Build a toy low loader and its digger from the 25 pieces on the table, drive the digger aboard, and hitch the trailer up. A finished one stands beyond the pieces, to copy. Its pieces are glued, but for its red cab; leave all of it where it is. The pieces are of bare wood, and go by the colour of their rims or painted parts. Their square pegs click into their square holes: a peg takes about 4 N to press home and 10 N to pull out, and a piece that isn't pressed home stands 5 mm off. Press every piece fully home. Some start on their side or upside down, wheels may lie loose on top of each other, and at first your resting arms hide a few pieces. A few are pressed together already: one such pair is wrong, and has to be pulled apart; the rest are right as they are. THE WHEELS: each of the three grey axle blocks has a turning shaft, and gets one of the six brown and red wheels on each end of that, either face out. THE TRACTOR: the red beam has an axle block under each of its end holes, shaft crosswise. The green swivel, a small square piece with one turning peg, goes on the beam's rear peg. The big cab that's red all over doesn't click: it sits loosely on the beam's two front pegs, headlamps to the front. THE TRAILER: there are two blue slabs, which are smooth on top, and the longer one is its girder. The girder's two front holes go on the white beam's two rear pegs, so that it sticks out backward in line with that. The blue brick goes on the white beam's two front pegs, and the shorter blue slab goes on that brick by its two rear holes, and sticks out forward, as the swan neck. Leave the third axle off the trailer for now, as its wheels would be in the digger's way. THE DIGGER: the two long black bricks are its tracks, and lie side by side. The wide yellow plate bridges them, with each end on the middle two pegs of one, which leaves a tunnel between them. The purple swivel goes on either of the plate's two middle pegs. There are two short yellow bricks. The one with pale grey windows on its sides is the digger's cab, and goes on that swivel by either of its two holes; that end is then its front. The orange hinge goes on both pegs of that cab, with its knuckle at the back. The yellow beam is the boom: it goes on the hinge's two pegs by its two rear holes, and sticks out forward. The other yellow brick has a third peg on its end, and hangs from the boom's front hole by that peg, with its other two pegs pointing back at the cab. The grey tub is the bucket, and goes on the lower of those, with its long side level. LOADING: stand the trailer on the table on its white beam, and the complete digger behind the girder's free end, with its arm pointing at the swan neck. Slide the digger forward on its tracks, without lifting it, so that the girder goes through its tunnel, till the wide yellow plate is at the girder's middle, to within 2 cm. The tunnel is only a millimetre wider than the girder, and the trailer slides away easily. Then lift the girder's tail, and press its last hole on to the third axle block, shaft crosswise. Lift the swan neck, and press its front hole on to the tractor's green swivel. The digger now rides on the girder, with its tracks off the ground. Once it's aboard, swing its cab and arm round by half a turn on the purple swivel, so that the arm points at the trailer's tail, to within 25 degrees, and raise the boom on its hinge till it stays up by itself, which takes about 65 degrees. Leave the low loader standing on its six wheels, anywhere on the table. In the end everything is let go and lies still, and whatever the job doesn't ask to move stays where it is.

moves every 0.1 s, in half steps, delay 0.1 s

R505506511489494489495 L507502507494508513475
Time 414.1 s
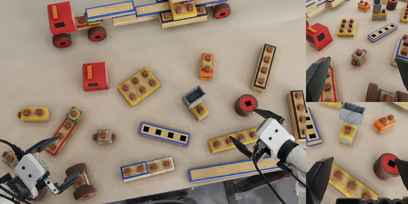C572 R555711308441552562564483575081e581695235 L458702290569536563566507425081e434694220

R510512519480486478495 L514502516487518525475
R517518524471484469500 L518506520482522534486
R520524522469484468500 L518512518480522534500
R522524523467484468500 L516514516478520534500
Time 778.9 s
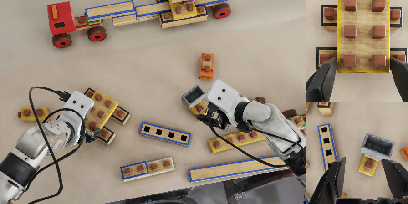C572 R530707318440572534549499587047e582673263 L463721311528587541584499445063e432666257

L500506500
L500506502
L502508502
L500508500
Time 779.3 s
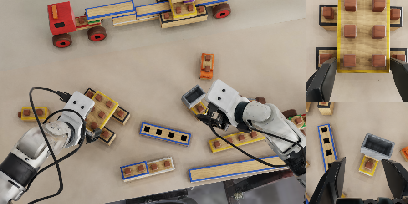C572 R530707318440572534549499587047e582673263 L463721311528586541584499445063e432666257

L500506500
L498506498
L498506498
L498506496
L498506496
L498506496
L498506496
L498506496
L498506496
L498506496
L498506496
L498506498
L498500498
L500494498
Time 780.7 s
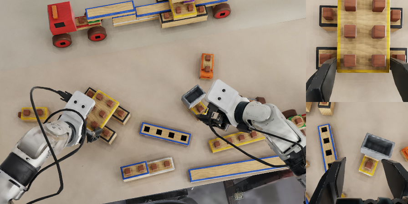C572 R530707318440572534549499587047e582673263 L464721311529586542584499445063e432666258

L500494498
L502490504
L501488506
L503488506
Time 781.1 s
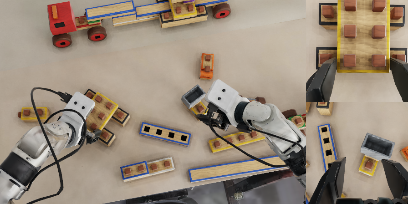C572 R530707318440572534549499587047e582673263 L463722310527588540584499445063e432666258

L503488506
L501490506
L503490506
L503490506
L501490506
L503490506
L503490506
L501490506
L503490506
L503490506
L501490506
L503484506
L504478504506500499490
L502480504
L503484506
L505486509
L505486509
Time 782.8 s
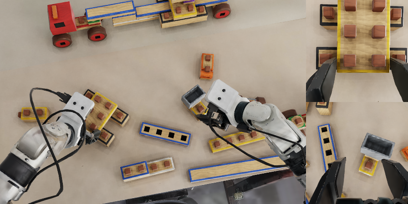C572 R530707318440572534549499587047e582673263 L463721310526588540584500445063e432666257

L505486509
L505486509
L505486509
L505486509
L505486509
L503488506
L502494502
L502494502
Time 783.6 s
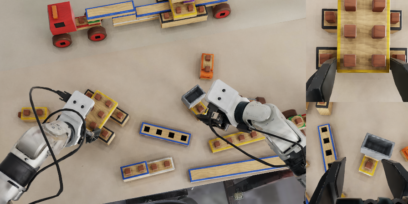C572 R530707318440572534549499587047e582673263 L463720311527587542584500445063e432665257

L502494502
L502496502
L502496502
L502496502
L502496502
L502496502
L502496502
L502496502
hold
L498502498498500498490
L497506494
L496506496
L496506496
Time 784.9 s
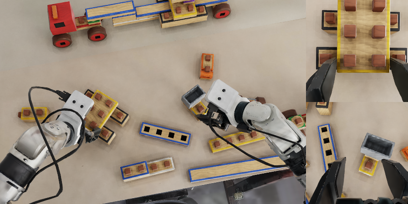C572 R530707318440572534549499587047e582673263 L463719311528586542584499446063e431665257

L498504498
L498504498
L498506498
L498506498
L498506498
L498504498
L498506498
L498504498
L498506498
L498506498
L498504498
L498504498
L498506498
L494506495498500504490
L493504493
L493506493
L497508494
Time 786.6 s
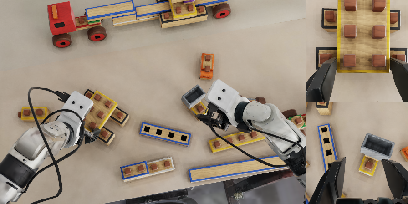C572 R530707318440572534549499587047e582673263 L463719310528587541584499445063e431665256

L496510496
L496512496
L496512498
L496512498
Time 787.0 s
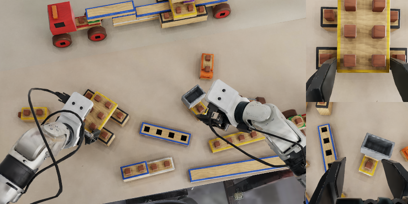C572 R530707318440572534549499587047e582673263 L463720310528587541584499445063e431665256

L496512498
L496514498
L498514498
L500514500
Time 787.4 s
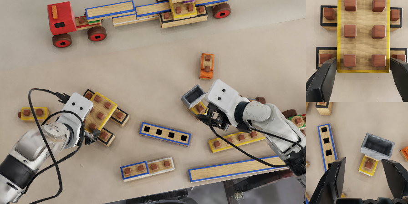C572 R530707318440572534549499587047e582673263 L463721310528587541584499445063e431666256

L500512500
L496510500
L494508497
L494508497
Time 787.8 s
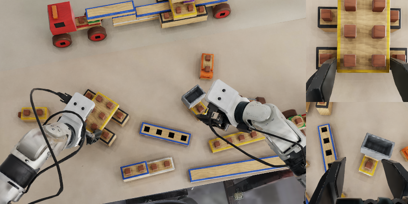C572 R530707318440572534549499587047e582673263 L463721310528586541583499445063e431666257

L494508497
L494508497
L494508497
L494510495
L494508495
L494508495
L494508495
L496508496
L494508495
L496502496
L498496498
L496496498
L494498497
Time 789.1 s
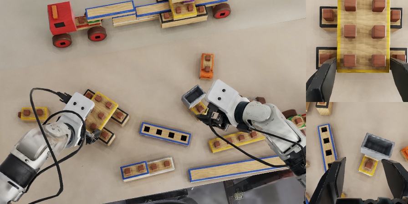C572 R530707318440572534549499587047e582673263 L463721310527587541583500445063e431666257

L496500498
L496500498
hold
hold
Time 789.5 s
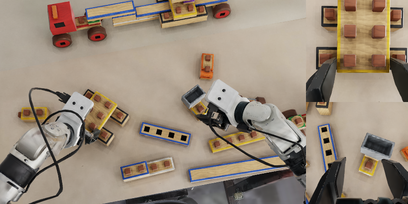C572 R530707318440572534549499587047e582673263 L462721310527587541584500445063e431665257

hold
L498500496
hold
hold
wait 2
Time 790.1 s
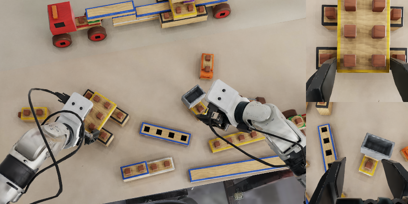C572 R530707318440572534549499587047e582673263 L462721310527587541584499445063e431665256

L500502498
L500504500
L500506500
L500508500
L502510500
L504510502
L502508502
L500506500
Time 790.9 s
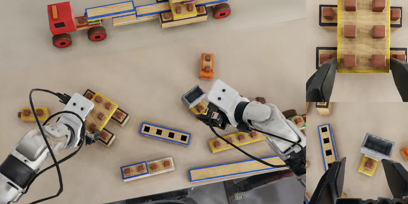C572 R530707318440572534549499587047e582673263 L463721310528587541584499445063e431666257

L498506498
L498506498
L498506498
L498506498
L496506498
L498506498
L498506498
L498506498
L498506498
L498506498
L496506498
L496492498
L496480496
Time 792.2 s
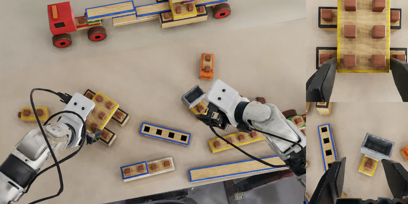C572 R530707318440572534549499587047e582673263 L463721310528587541584499445063e431666257

L498482496
L502486500
L504490502
L504490504
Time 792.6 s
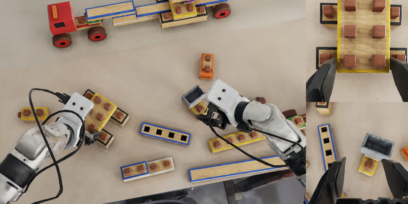C572 R530707318440572534549499587047e582673263 L462720309526588539584499445063e431665257

L503490506
L503490506
L503490506
L503490506
L503490506
L504490504
L504490504
L503490506
L503490506
L501490506
L501488508
L501488508
L501490506
L501492506
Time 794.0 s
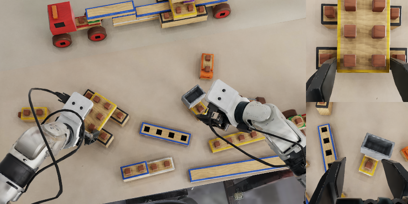C572 R530707318440572534549499587047e582673263 L462720309526588540584499445063e431665257

L501492506
L501490506
L501490506
L501492506
L501492506
L501492506
L501492506
L501490506
L501490506
L501492506
L501492506
L501494506
L501496508
L503500510504500496490
L503500508
L503498506
L502496504
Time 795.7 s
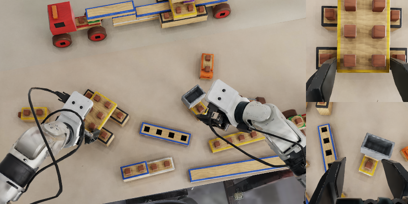C572 R530707318440572534549499587047e582673263 L463720310528587541584499445063e431665257

L502496504
L502496504
L502496504
L502496504
L502496504
L502496504
L502496502
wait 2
L498500500
L498502498500502502490
L498504498
L498506496
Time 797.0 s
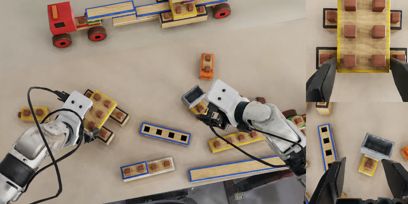C572 R530707318440572534549499587047e582673263 L462720311527587542584500445063e431665257

L498508496
L500508496
L500510496
L500510496
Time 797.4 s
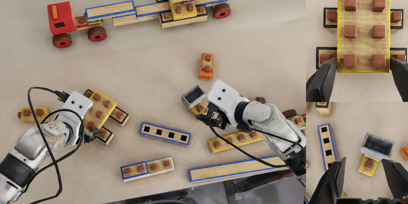C572 R530707318440572534549499587047e582673263 L462720311527587542584500445063e431665257

L500512496
L502510498
L502508498
L500506498
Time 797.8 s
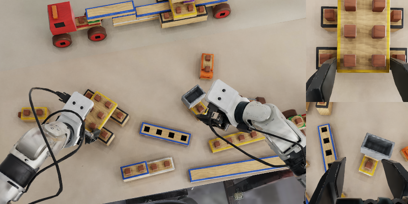C572 R530707318440572534549499587047e582673263 L463721311528587541583499445063e431666257

L498506496
L498506496
L500504496
L498504498
L498504498
L498504496
L498504496
L498504496
L498504496
L498504496
L498504498
L498498498
L500494498
L500494498
L498496496
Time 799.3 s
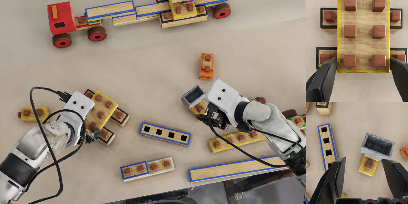C572 R530707318440572534549499587047e582673263 L463721311528587541583500444063e431665257

L498498496
hold
hold
hold
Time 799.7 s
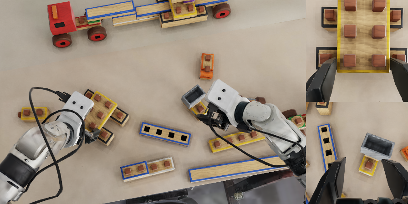C572 R530707318440572534549499587047e582673263 L463720310527587541583500445063e431665257

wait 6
L500502500
hold
hold
hold
hold
L500504500
L500504500
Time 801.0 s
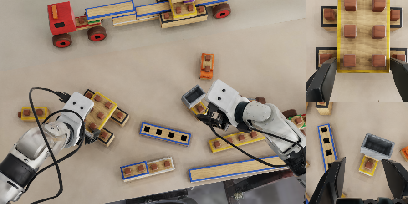C572 R530707318440572534549499587047e582673263 L463720310528587541583500445063e431665257

hold
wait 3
L498502500
hold
hold
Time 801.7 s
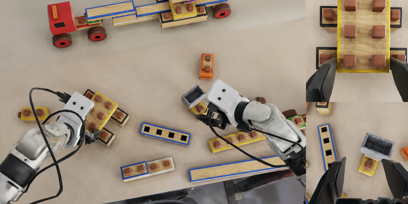C572 R530707318440572534549499587047e582673263 L463721310528587541583500445063e431665257

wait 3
L500502500
L500504500
L500504500
L500504500
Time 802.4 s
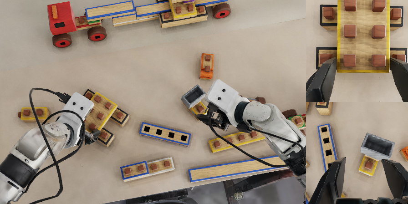C572 R530707318440572534549499587047e582673263 L463721310527587541583500445063e431666257

hold
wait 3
L502502500
L502504500
L500504500
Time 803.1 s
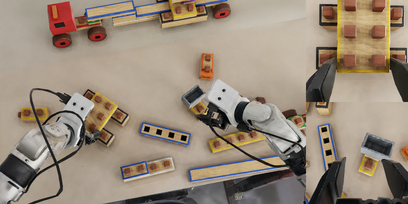C572 R530707318440572534549499587047e582673263 L463722310528587540583499445063e431666257

L500504500
hold
hold
hold
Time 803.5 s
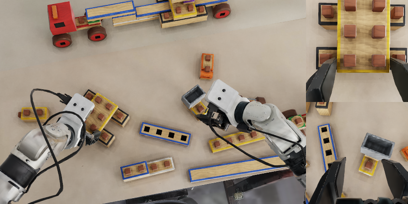C572 R530707318440572534549499587047e582673263 L463722310528587540583499445063e431666257

hold
L500500500500500500518
L500500500500500500518
L498492498500500500515
L497484494
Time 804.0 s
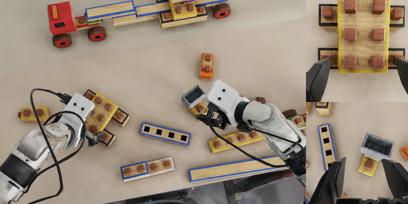C572 R530707318440572534549499587047e582673263 L463722310528587541583499445079e431665256

L495470489
L495460487
L499472490
L503488492
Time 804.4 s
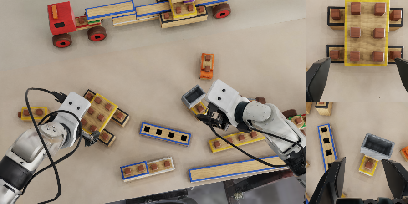C572 R530707318440572534549499587047e582673263 L461717309526587542584501445079e431664255

L505498494
L502498496
L502498498
L502498498
L502496498
L502498498
L502498498
L502498498
L502498498
L502496498
L502498498
L506482503498512504460
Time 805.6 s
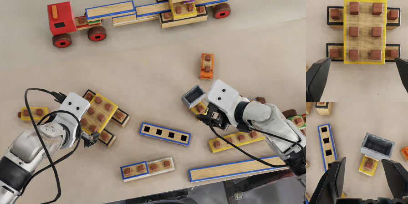C572 R530707318440572534549499587047e582673263 L461717309527587541584501445079e431662256

L509466507495526509460
L505474513494536517460
L499496512492538521460
L497506512492538521467
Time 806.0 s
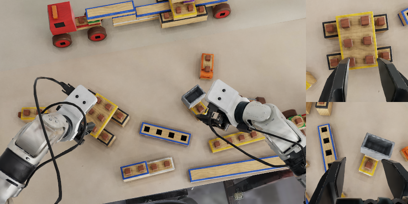C572 R530707318440572534549499587047e582673263 L465712311529590533570503429016e434660260

L496504516494538521485
L500502516496540520500
L500504516494540519500
L500502516494540521500
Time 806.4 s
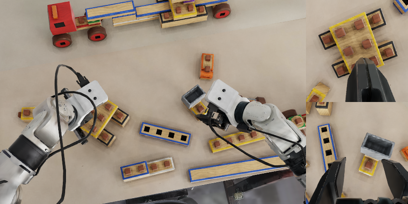C572 R530707318440572534549499587047e582673263 L466712313527594522549507413000e438659265

L500500518496540522500
L498500518496540522500
L500500518496542520500
L500498520496542520500
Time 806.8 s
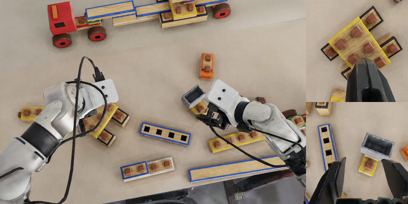C572 R530707318440572534549499587047e582673263 L468713316521597512524507403000e443657270

L500498520496542520500
L500496522496540520500
L500496522496540520500
L494494515498524514500
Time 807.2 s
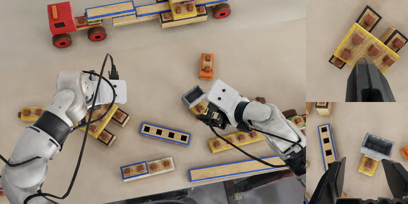C572 R530707318440572534549499587047e582673263 L470713319513599504496505400000e449658274

L492494513499522512500
L496492514498524514500
L498492516498524514500
L498492516498526514500
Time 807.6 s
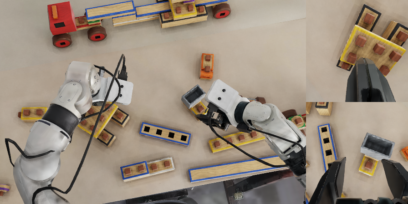C572 R530707318440572534549499587047e582673263 L470713321507600501480502402000e454659277

L496494516498528514500
L496492516498524514500
L493494511501512508500
L491496505
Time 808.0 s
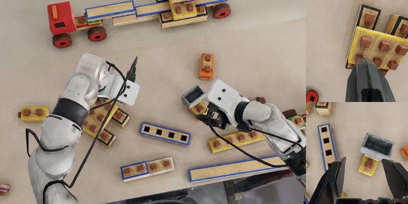C572 R530707318440572534549499587047e582673263 L471712323501600499465499406000e459660279

L490496503
L492496501
L494496501
L494496501
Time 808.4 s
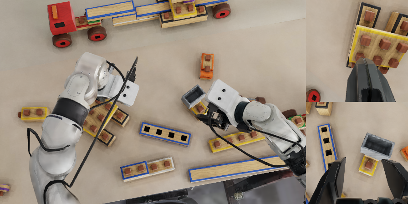C572 R530707318440572534549499587047e582673263 L471712323501600499465499406000e459660279

L494498501
L494498501
L494496503
L494496503
L494496503
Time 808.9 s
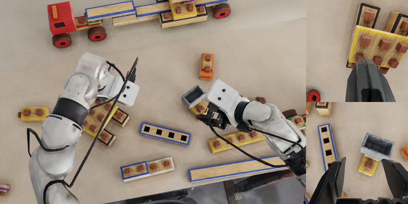C572 R530707318440572534549499587047e582673263 L471712323501600499465499406000e459660279

L494498501
L494498501
L496516502497500506500
L498532504497500508500
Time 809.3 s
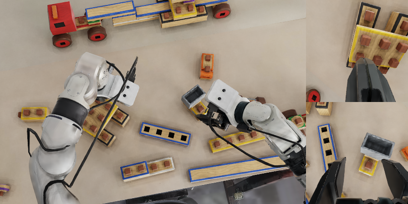C572 R530707318440572534549499587047e582673263 L471713323500600498464498407000e460661279

L493524505499498506500
L491518507502498504500
L493518505502498504500
L491518505
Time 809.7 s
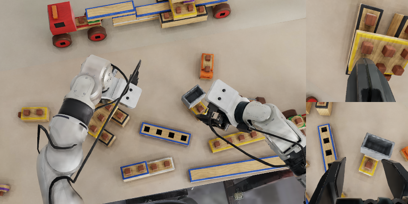C572 R530707318440572534549499587047e582673263 L472718323498600496464496407000e461663280

L492512503
L492508501500498504500
L492508499
L492508497
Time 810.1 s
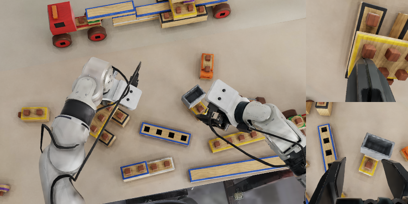C572 R530707318440572534549499587047e582673263 L471721323498600496464496407000e462665280

L494510495498500504500
L495514493e508500501
L493516493496500504500
L491518491494498503500
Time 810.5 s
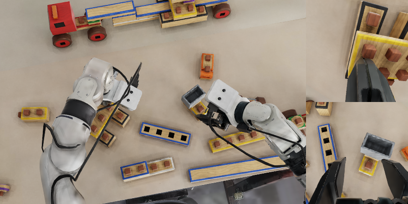C572 R530707318440572534549499587047e582673263 L471721323497600497463496407000e462665281

L491520489494498503500
L491522489494498503500
L491522487494498503500
L491518489494498503500
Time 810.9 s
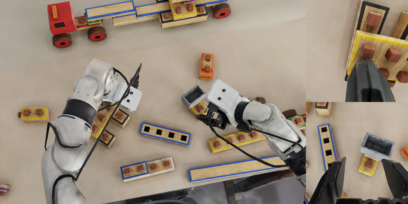C572 R530707318440572534549499587047e582673263 L471722323497600496463495407000e463665281

L493518489494498503500
L491518489494498503500
L491518489494498503500
L491518489494498503500
